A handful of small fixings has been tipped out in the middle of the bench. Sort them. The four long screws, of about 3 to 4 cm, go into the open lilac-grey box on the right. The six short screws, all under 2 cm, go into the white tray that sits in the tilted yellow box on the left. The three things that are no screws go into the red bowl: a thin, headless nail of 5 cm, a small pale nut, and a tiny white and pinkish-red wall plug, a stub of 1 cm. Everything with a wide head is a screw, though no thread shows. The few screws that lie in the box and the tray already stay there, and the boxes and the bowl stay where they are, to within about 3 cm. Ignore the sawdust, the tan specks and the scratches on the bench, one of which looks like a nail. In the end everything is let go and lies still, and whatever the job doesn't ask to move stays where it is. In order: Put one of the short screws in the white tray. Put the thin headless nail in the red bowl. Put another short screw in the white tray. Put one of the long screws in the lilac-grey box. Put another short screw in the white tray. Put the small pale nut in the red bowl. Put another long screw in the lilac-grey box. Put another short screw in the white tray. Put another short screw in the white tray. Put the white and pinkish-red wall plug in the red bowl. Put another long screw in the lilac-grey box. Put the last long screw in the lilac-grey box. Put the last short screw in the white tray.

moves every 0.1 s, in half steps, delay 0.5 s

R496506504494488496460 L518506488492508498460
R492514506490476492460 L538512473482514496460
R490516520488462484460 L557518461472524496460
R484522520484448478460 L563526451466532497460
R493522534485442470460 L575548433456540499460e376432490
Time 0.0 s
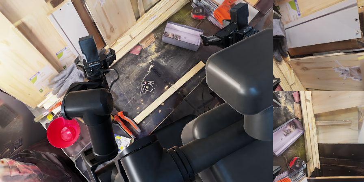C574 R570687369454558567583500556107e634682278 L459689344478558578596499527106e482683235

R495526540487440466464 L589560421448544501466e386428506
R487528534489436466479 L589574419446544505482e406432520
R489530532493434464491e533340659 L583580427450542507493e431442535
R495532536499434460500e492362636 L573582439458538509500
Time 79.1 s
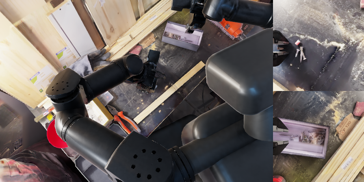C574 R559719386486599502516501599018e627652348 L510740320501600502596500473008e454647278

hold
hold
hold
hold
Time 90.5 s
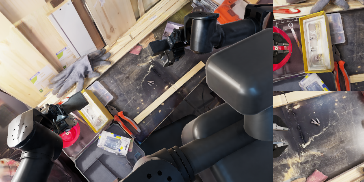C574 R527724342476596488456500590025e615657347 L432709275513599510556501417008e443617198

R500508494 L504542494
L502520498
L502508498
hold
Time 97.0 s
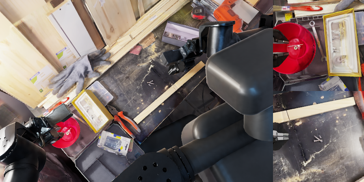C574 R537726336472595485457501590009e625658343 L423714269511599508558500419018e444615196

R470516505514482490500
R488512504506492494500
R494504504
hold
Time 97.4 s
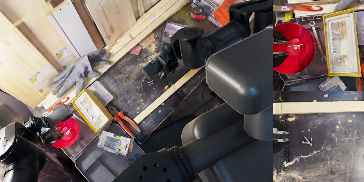C574 R526730334494600493433501574010e602652350 L423714269511599508558500419018e444615196

hold
hold
hold
R496510498
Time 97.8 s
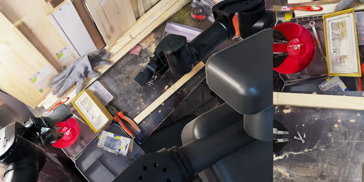C574 R522732334499600498428501569010e592649350 L423714269511599508558500419018e444615196

R494522492
R496526490
R496526492
R498522496
R500518496
R502512498
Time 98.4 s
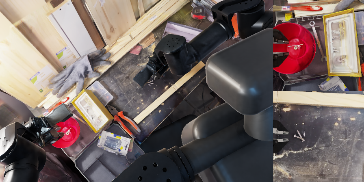C574 R521734334499600499428500569010e591650349 L423714269511599508558500419018e444615196

R502510498
R500506500500500500490
R500504500500500500490
R500502500500500500495
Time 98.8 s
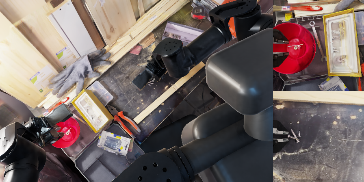C574 R520738333499600499428500569010e590652348 L423714269511599508558500419018e444615196

R500502500500500500495
R500502500500500500495
hold
hold
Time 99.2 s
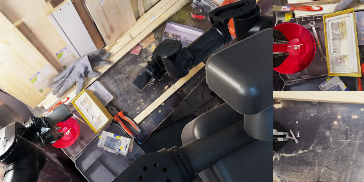C574 R520739333499600498428500569006e590652347 L423714269511599508558500419018e444615196

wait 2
R504484502498504502495
R506466504496508506495
R514448518486528518495
R521438530476544528495
R529454534475548532495
R528470528479546532495
R526488516484532522495
R518496508490520514495
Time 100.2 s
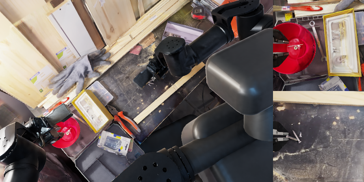C574 R521733334492600494433499575006e597654348 L423714269511599508558500419018e444615196

R508500500496510506495
R504500496
hold
hold
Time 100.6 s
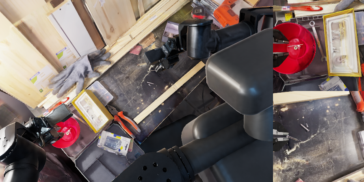C574 R525725341469594487459499591006e616659345 L423714269511599508558500419018e444615196

hold
hold
R516496518500506498495
R531490537500512494495
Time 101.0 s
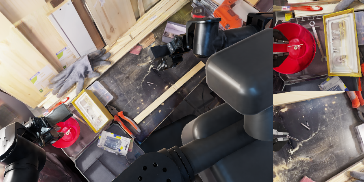C574 R526725341465593487462499593006e621661343 L423714269511599508558500419018e444615196

R553486565502522490495
R565480581504528488495
R578478597506532486495
R584478601504534486495
R586482607502536486495
R588486607502536484495
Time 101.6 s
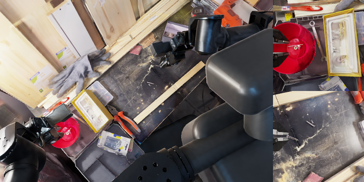C574 R532723347468594489470501596006e623660343 L423714269511599508558500419018e444615196

R584508603502536484495
R578528597500534486495
R549556559500520492495
R520572526500508496495
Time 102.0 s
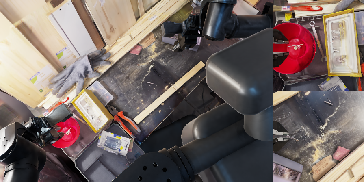C574 R549720367477597498494501600006e629655345 L423714269511599508558500419018e444615196

R506564498e492514492
R504544494e496506498
R502518502
R500506502
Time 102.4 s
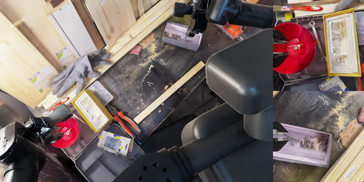C574 R563725385485599503515499599005e631653346 L423714269511599508558500419018e444615196

hold
hold
hold
hold
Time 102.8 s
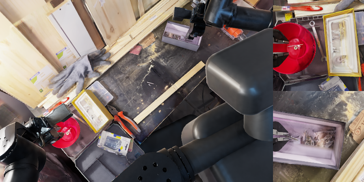C574 R564734385487599502516500599005e630655345 L423714269511599508558500419018e444615196

R500500502502500500514
R500500502502500500511
R500474500500500500508
R502448500
R480426482502496502500
R457418461502492502500
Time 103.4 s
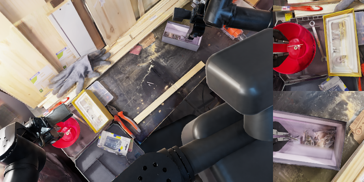C574 R564734385487599502516500599007e630655345 L423714269511599508558500419018e444615196

R425448429500486502500
R407476416504484502500
R398492402504484500500e423474531
R390496392502482502500e406492518
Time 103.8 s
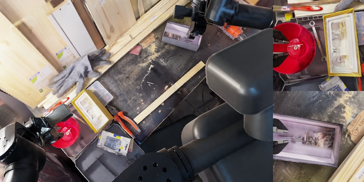C574 R563726383487599502516500599015e629653347 L423714269511599508558500419018e444615196

R388504390502482502500e398510504
R396510398500482502500
R402520402500484500500
R404526394498484500500
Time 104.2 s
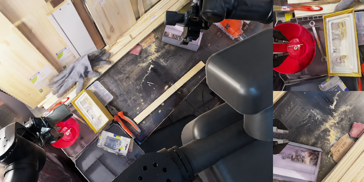C574 R548721367486599501507500600015e620649351 L423714269511599508558500419018e444615196

R420534403498484500500
R435538421498488500500e432500479
R459536449498492500500e454488493
R480530480504494498500
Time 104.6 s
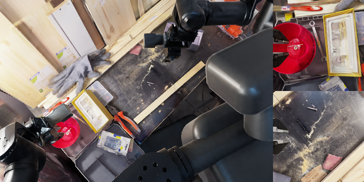C574 R526722346485599501495499600015e602651350 L423714269511599508558500419018e444615196

R492518496
R496506496
hold
hold
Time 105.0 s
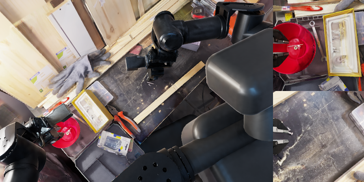C574 R512729329484599497487501599015e588654345 L423714269511599508558500419018e444615196

hold
R494512500
R490522498
R492526496
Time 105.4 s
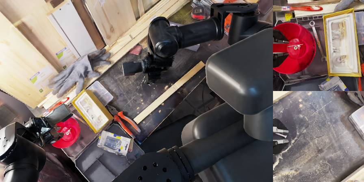C574 R511732329485599498486500599015e585653345 L423714269511599508558500419018e444615196

R494526498e490482508
R498520498e492478512
R502514508
R500510504
R500510500
R500506500498500500485
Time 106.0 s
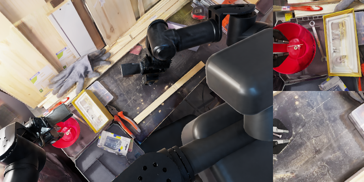C574 R509737328484599497486501599015e583653344 L423714269511599508558500419018e444615196

R500502500498500500485e500492506
R502502502500502500492
R502500504
hold
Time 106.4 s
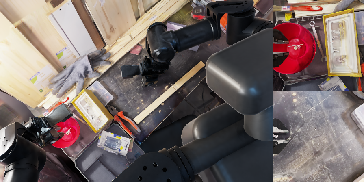C574 R509739329485599498486499599015e582651345 L423714269511599508558500419018e444615196

hold
hold
hold
hold
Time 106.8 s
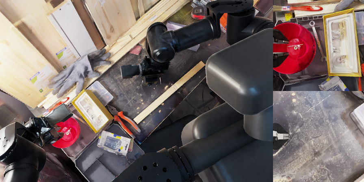C574 R509739328485599497486500599000e582650345 L423714269511599508558500419018e444615196

hold
R508480500500500504516
R514460500500500506516
R536446501498498516513
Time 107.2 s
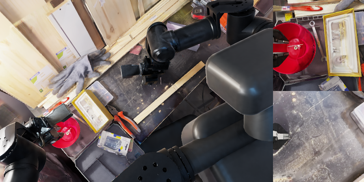C574 R509739329485599497486500599000e583650346 L423714269511599508558500419018e444615196

R554442505496498524500
R564456507496500524500
R556470505496502522500
R540484499496500516500
R528492500498500510500
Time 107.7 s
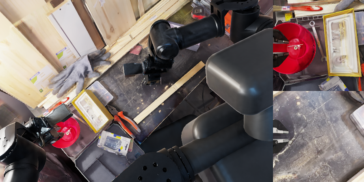C574 R512732328479598497486500599014e591650349 L423714269511599508558500419018e444615196

R512496496
R504500496
hold
hold
